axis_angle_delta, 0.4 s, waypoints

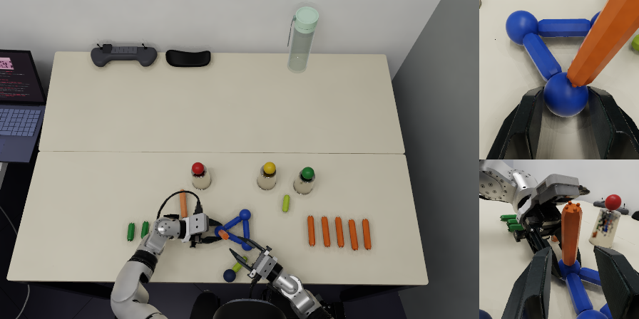R 231 10 78, 61 79 9, 77 -61 18, 33. L 282 61 20, 3 -87 -48, -100 -3 -1, 34. Camera 39 2 1020, 42 -1 -91, -4 -100 -1

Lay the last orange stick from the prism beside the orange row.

right position: 2.6 3.1 0.4; rotation: 0.49 0.78 -0.39 0.6; gripper: 3.3
left gripper: 0.1
